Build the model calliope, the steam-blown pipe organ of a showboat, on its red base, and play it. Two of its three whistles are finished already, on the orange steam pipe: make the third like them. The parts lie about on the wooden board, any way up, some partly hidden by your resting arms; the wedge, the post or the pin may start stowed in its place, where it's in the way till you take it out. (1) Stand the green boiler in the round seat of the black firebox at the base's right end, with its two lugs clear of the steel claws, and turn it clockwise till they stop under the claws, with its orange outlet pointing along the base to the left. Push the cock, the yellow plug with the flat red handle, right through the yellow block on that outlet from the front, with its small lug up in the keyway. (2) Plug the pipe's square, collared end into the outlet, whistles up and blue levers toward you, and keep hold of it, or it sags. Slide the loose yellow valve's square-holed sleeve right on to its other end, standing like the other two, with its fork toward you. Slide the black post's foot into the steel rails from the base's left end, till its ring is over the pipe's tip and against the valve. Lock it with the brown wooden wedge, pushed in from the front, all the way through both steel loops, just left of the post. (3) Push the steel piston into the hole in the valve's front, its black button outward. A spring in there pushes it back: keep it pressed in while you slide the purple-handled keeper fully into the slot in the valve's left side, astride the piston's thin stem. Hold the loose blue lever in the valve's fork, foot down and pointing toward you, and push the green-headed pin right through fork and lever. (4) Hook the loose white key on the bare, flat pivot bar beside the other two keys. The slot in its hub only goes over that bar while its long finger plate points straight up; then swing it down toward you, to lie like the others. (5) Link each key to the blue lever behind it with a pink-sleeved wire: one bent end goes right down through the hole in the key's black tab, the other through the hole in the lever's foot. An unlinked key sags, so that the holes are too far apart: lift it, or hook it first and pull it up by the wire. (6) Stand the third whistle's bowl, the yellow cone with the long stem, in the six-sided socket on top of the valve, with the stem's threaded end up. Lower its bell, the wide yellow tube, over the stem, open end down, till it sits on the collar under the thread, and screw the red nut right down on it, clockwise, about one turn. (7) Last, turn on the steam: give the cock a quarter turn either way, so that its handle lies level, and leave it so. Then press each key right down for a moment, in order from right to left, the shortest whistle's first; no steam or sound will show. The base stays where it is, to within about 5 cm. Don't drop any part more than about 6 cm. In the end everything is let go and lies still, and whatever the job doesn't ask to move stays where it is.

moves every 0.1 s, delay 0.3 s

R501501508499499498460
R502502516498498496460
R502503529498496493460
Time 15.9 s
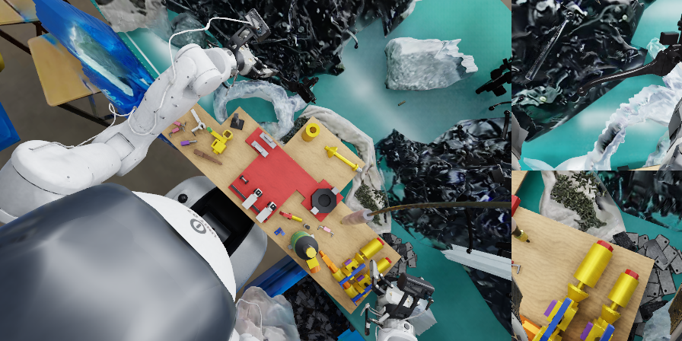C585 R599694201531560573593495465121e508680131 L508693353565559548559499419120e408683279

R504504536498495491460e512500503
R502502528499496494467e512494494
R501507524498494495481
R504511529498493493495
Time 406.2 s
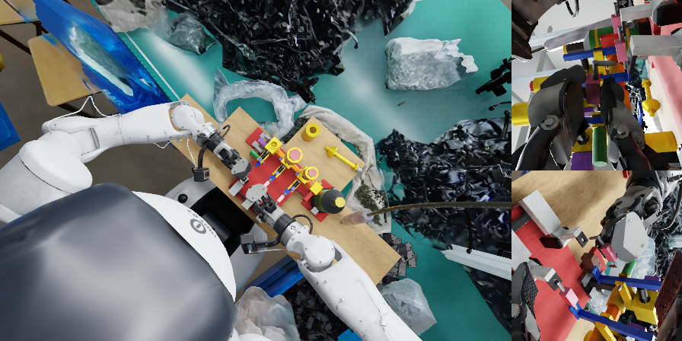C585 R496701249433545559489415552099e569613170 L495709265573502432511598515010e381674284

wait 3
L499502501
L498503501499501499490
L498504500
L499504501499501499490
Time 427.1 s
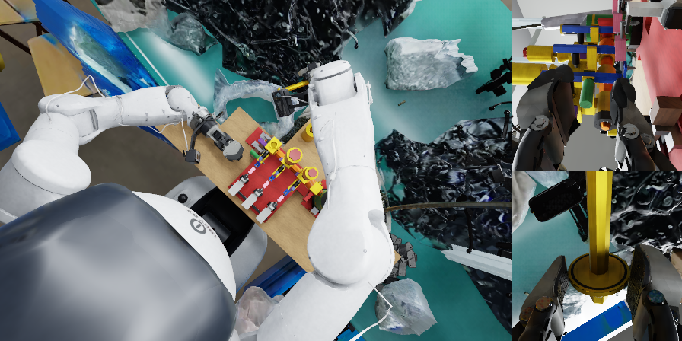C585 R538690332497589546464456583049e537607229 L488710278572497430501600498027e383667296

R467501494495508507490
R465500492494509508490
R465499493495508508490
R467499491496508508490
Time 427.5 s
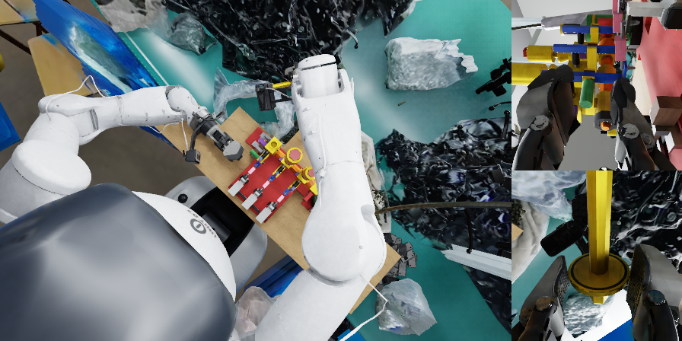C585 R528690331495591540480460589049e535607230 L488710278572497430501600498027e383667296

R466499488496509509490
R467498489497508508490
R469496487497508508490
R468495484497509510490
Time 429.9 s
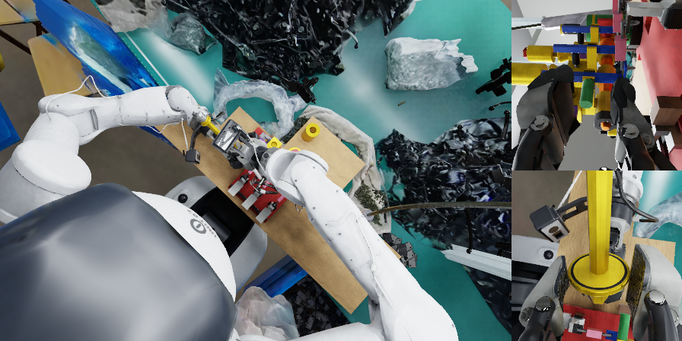C585 R481678285430556544556506583049e566619193 L488710278572497430501600497027e382667296

R509494479498510518490 L503473503490502510500
R509493480498510518490 L502471503487502511500
R510494481498510517490e498519460 L502471502486502511500
R510494481499510517490e496518461 L501473500486502511500
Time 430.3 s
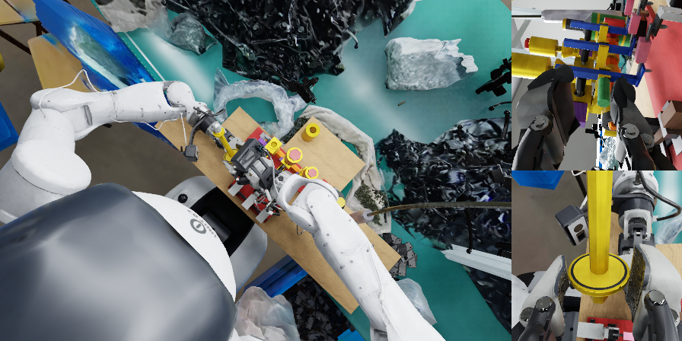C585 R484674276423537552562523575049e569625177 L489703279571498430489598487027e380664298

R511493483499511518490 L501475499486502511500
R511495484498511517490 L501477499487502511500
R510497486498510515490 L501479499487502511500e496498499
R509497488499509512490 L501479498486503511500e497500498
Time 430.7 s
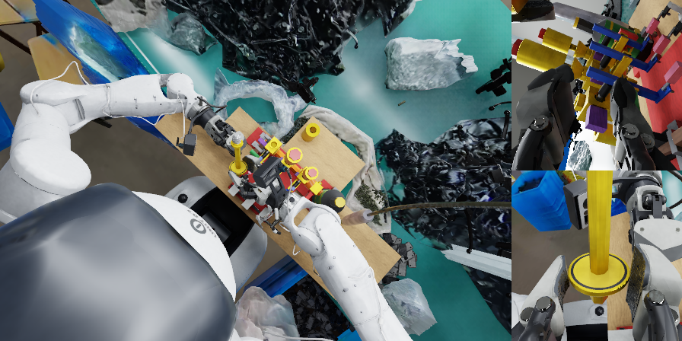C585 R489671269425519563565540565049e568631162 L490692279570495429472590467027e378660301

R506497491499507509490 L501480497485502511500
R504498493499505507490 L501481496486502511500
R502499496499503504490 L500483496487502512500
L500484496488502512500
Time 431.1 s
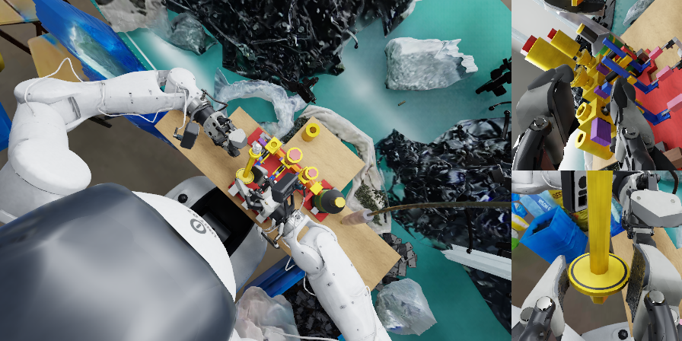C585 R493670264432506573564553556049e566634152 L490684278569493428457575451027e377658302

L500490497493502507500
L501491497494501506500
L502491497492501508500
L500491497493501508500
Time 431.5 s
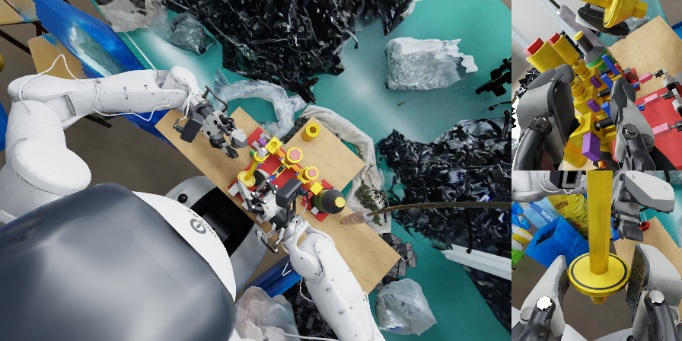C585 R494670262434504575563557553049e565634149 L490678277568491428444557440027e375656302

L500494498496501505500
L500495498496500504500e498501497
L501495498495500505500e498501498
L501494497495500505500
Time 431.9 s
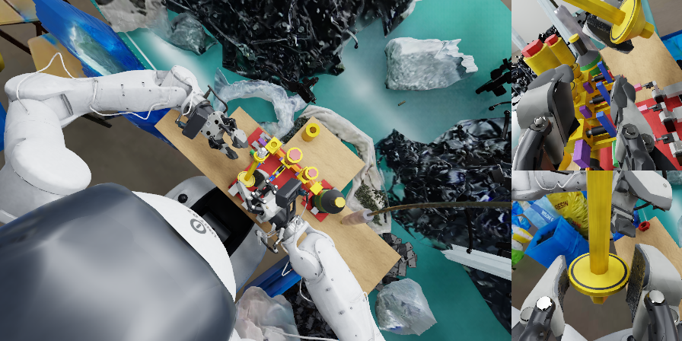C585 R494670262434504575563557553049e565634149 L491674276569491428438545435027e375655303

L500494497495501505500
L500494498495501505500
L500497499498500503500
hold
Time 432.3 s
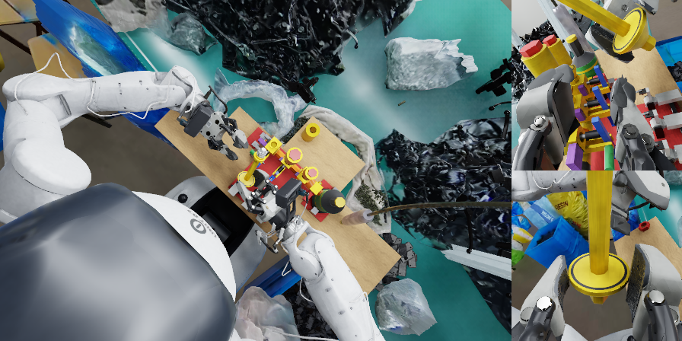C585 R494670262434504575563557553049e565634149 L491672275569491428435536433027e374655302

hold
hold
L501494498495500506500
L502490496490500512500
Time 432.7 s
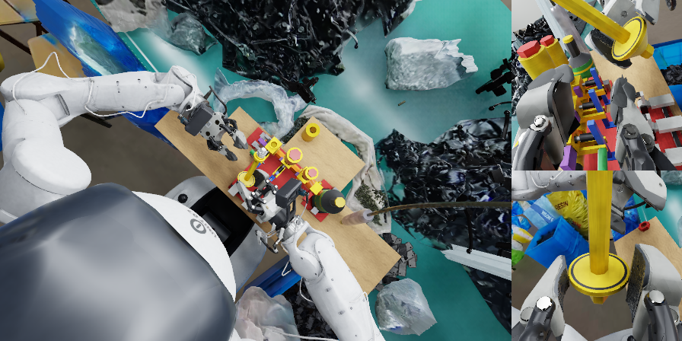C585 R494670262434504575563557553049e565634149 L491671274569491428434531432027e373654303

L501489493489501514500
L501490492489500515500
L501491492489500515500e496481510
L500492492489500514500e498479511
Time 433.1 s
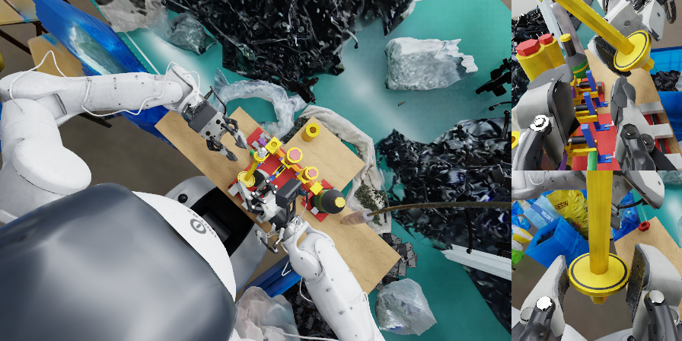C585 R494670262434504575563557553049e565634149 L492669274571492430431517429027e372653303

L500494493490500514500
L500495493490500513500
L500497495494500508500
L499498495492500508500
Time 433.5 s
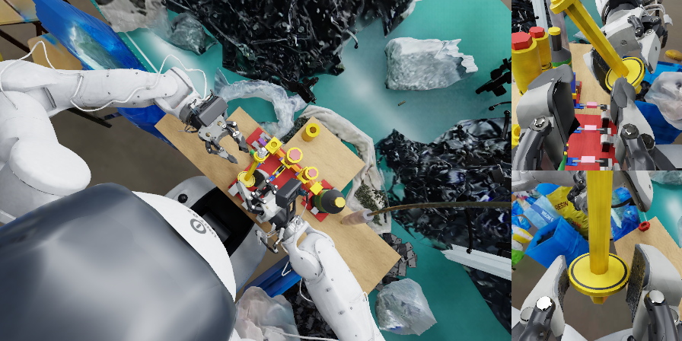C585 R494670262434504575563557553049e565634149 L493665271573496432432489428027e371647306

L500497495488500511500
L499499495486501512500
L499500496485502510500
L499502498487503507500
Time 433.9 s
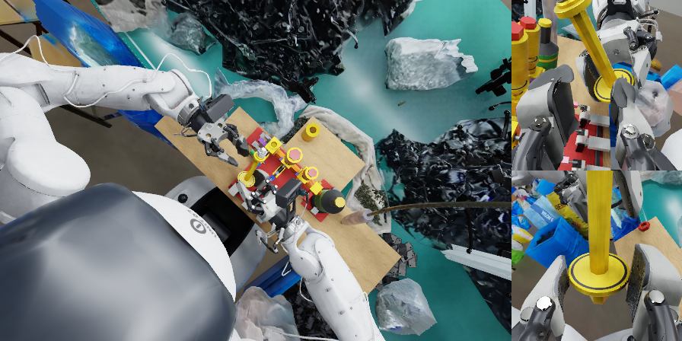C585 R494670262434504575563557553049e565634149 L493663270574497433435469430027e371643308

L499503500488504504500
L500502500491504502500
L500503501493503501500
L500501501496501500500
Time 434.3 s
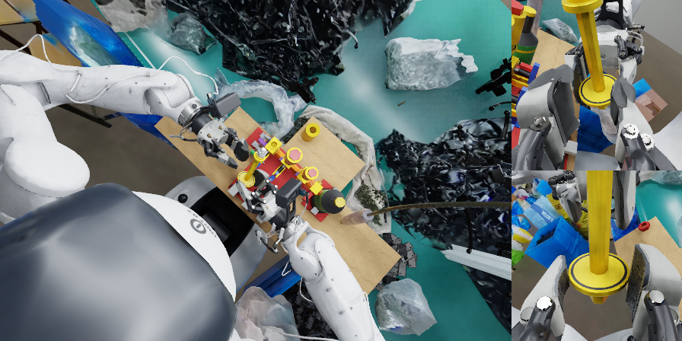C585 R494670262434504575563557553049e565634149 L492663268572492431438448441027e372643309

hold
hold
hold
L506500494498502498500
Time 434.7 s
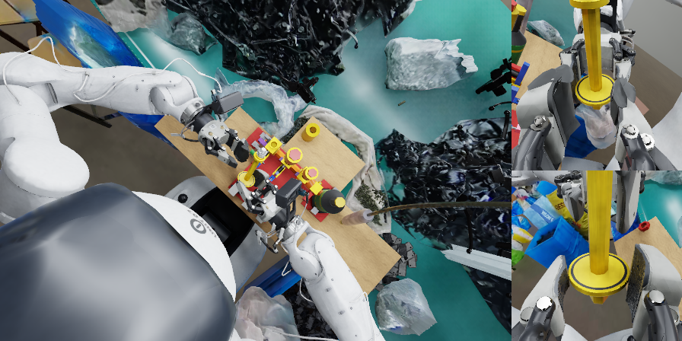C585 R494670262434504575563557553049e565634149 L492663269570488430437443447027e374645309

L511500489496503496500
L510500490496503496500
L508499493497501498500
L507498494
L506498493
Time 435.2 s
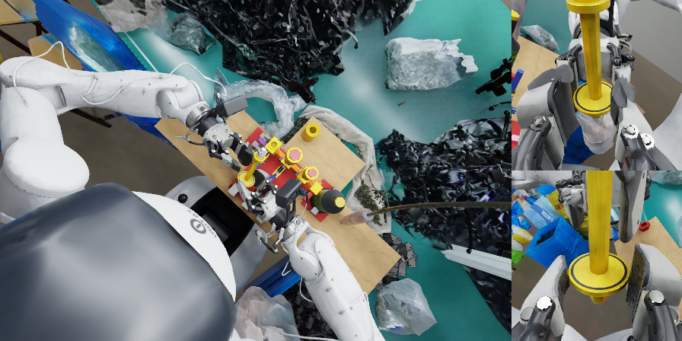C585 R494670262434504575563557553049e565634149 L495663266568483428434443451027e377649308

L503498495
L503499495
L504499495
L504498494
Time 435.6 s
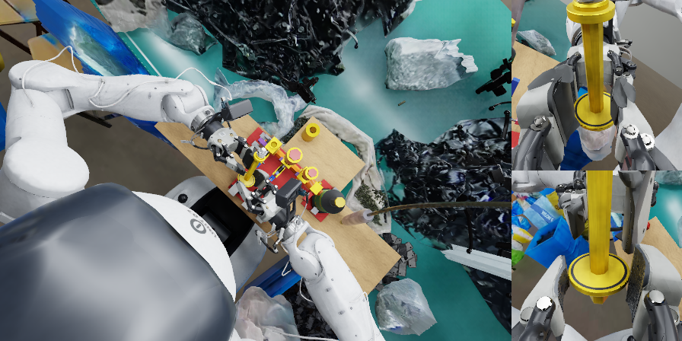C585 R494670262434504575563557553049e565634149 L497663264568481429433443452027e379652308

L504498494
L503498496
L501499497
hold
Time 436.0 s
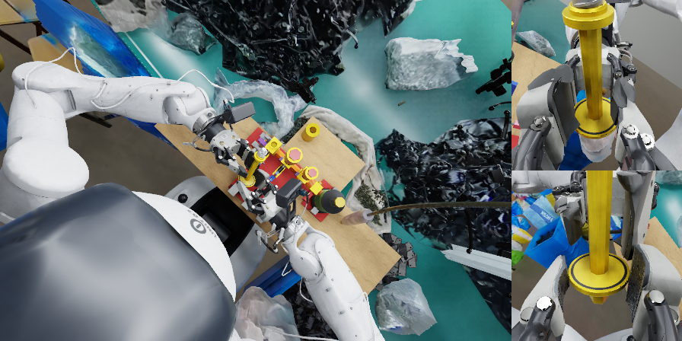C585 R494670262434504575564557552049e565634149 L499663262568481429433443452027e380653308

hold
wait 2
L500500499500501500472
L500500499500501500472
L501500500500500500484
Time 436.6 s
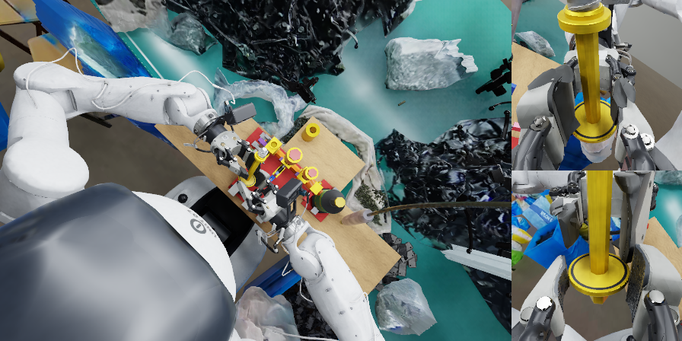C585 R494670262434504575564557552049e565634149 L499662262567481429433443452027e380653308

L501500500500500500486
L501500500500500500486
L501500501500500500486
hold
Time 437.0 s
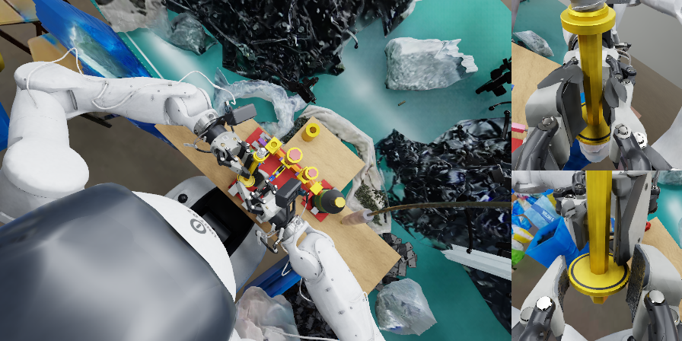C585 R493670262434504575563557553049e565634149 L499662261567481428433443453014e381653308

hold
hold
hold
R500500501500500500514
R500500500500500500512
R500500500500500500511
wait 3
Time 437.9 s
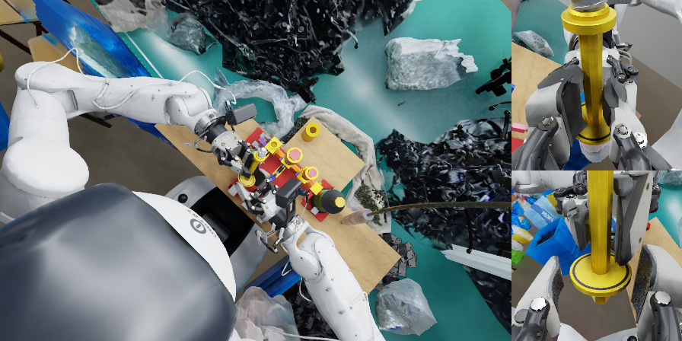C585 R493670262434504575563557553059e565634149 L499662262567481428433443453014e381653308

R504500496
R507500492
R508501491
R505501495
R504500496
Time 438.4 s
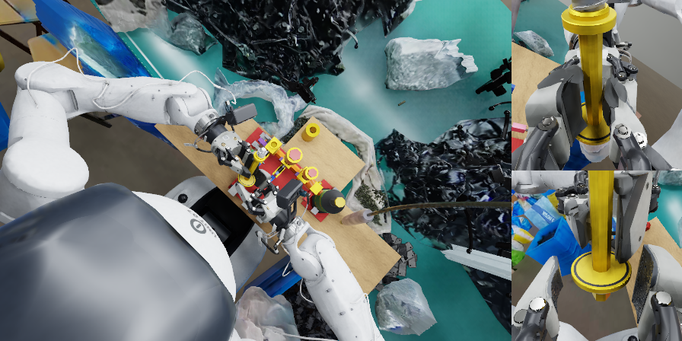C585 R494669261434503575563557553060e565634148 L499662262567481428433443453014e381653308

R503500495
R504501495
R504501495
R504501495
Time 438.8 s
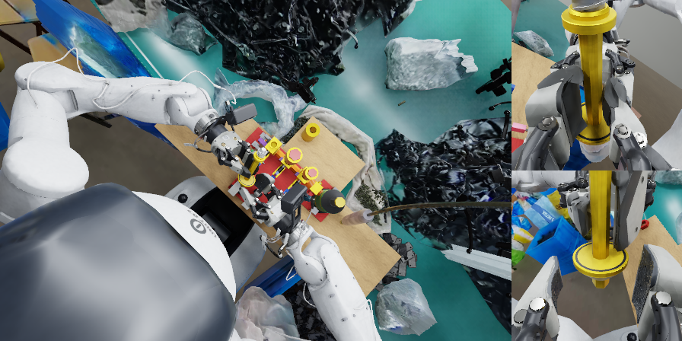C585 R497669259434503575563557553060e564633145 L499662262567481428433443453014e381653308

R504501496
R502501497
hold
hold
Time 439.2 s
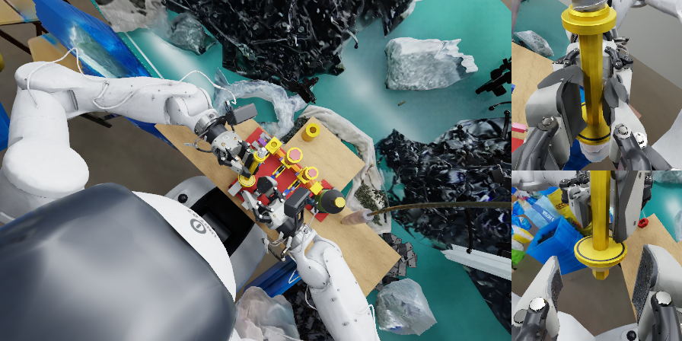C585 R498669257434503575563557553060e563632143 L499662262567481428433443453014e381653308

hold
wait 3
R500501500502500498540
R501503499503500496540
R503505499505501493528
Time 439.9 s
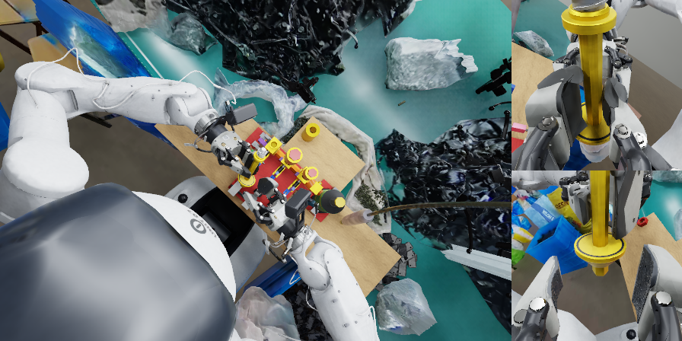C585 R498669257434504575563557553060e563632142 L499662262567481428433443453014e381653308

R504507499507501490509
R505508498509501488500
R507508498511502486500
R509507499511502486500
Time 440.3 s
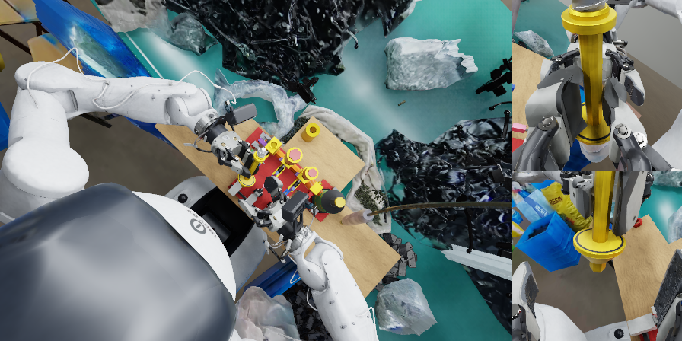C585 R498670256434504575567548556099e562632141 L499662262567481428433443453014e381653308

R509506499511501486500
R510506499511502486500 L503499501502498499490
R511506498511502486500 L506498503504496499490
R511505498511501486500 L509497506506494498490
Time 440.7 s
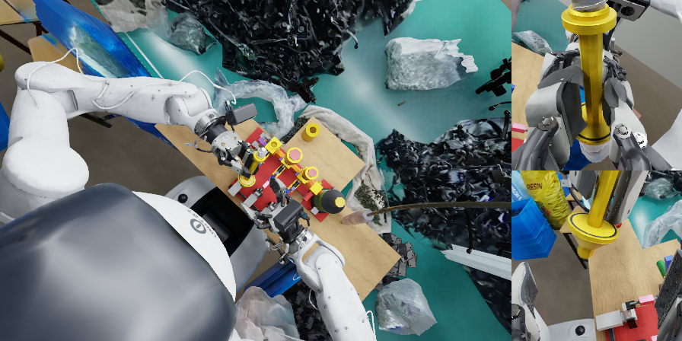C585 R500673255436505577575524561099e562632140 L499662262567481428433443453014e381653308

R511505499511502485500 L511497509508493498490
R511504500511502485500 L511498511510490497490
R510503499511501486500 L510500512512489497490
R511503500511501486500e496504494 L507503512512489497490
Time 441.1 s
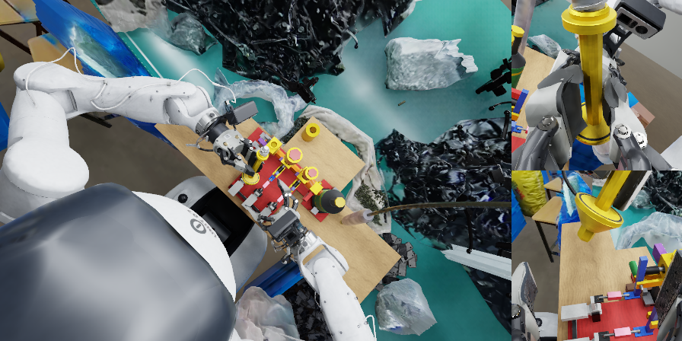C585 R504675254438506578578497562099e561632138 L502662263571484431435448445014e380653308

R511503500511502486500e496504494 L506505513512489496490
R510503500511502486500 L504508513512488496490
R508503499511501486500 L504509513512488497490
R508502500511501486500 L504511514512489497490
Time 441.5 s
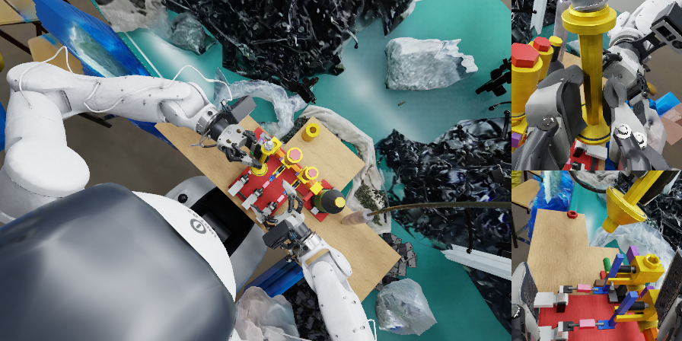C585 R507676253440506580576471558099e560632136 L506662268580491441443462427014e378652307

R508502500511502486500 L505513515512489497490
R507502500511502485500 L508515516512488497490e496511489
R505503500510501486500 L509514515511489497490e499514489
R503503500506500492500 L507509510506493498490
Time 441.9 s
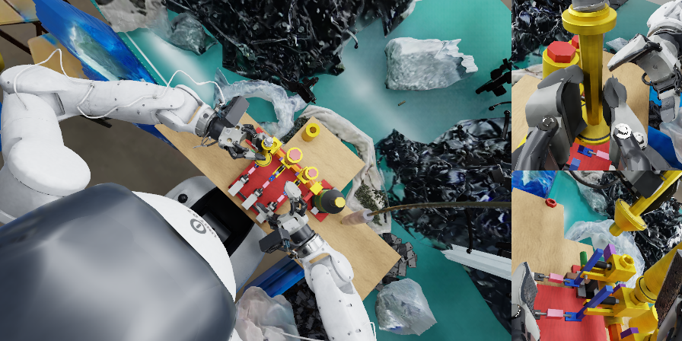C585 R510676253443505582568446550099e559632135 L508666274589496454455480413014e375652305

R502503501505501493500 L507508509504494499490
R501502501507501491500 L508507510505494498490
R500502500506500492500 L508508509505495499490
R500502500504500496500 L505506505503497500490
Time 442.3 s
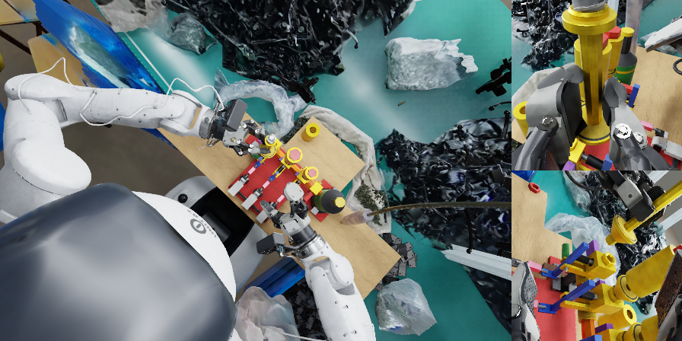C585 R512677253445504583558430542099e559632135 L512671279594498466466493406014e374656302

R501503501504501494500 L504505504502498500490
R500503501505501493500 L505504504502498499490
R499502501506500493500 L505504504502498499490
R498502501505500494500 L504504504502498500490
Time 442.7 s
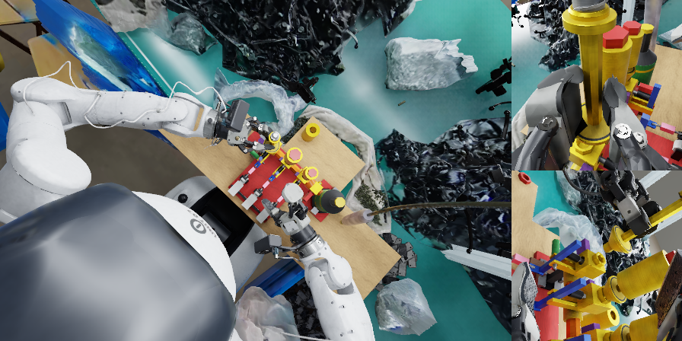C585 R512677253445503584550421535099e559633135 L514672282596498471471499404014e376658301

R498503501505501492500 L503503503
R497503501507501491500 L501502501
R496502501506500493500
R497503501504500495500
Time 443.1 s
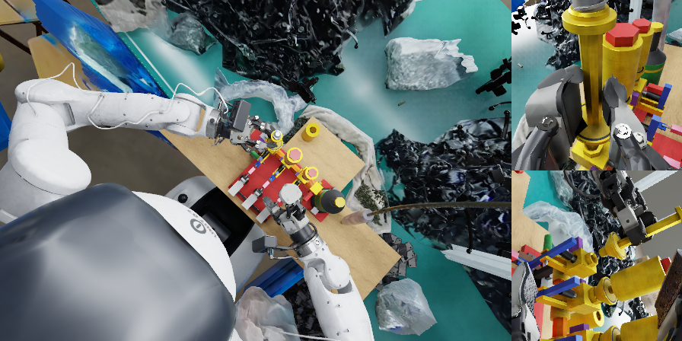C585 R511678254446502584542414528099e559634136 L516673284596498473473502404014e377659301

R499502500502500497500e498505498
Re498504497
hold
hold
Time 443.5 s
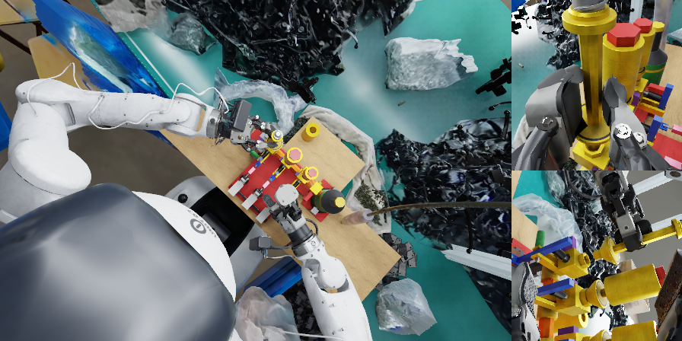C585 R510678254447500585533408521099e559634136 L516673284596498474474502404014e377659301

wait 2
L500503501
L501506501500501499490
L501507500
L501506500
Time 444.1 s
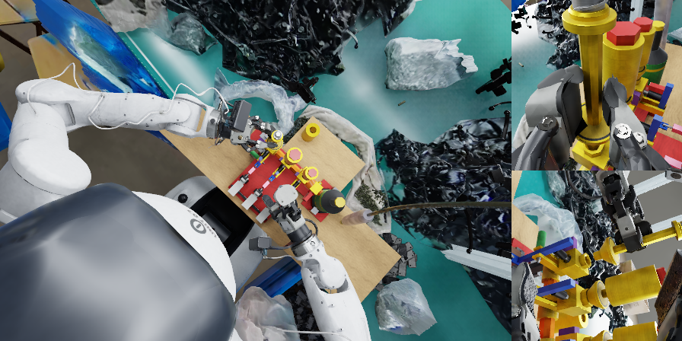C585 R510678254447500584533408521099e559635136 L516674284596499474474502404014e377659301

L500505500500501499490
L500506500
L500505501
L501503500
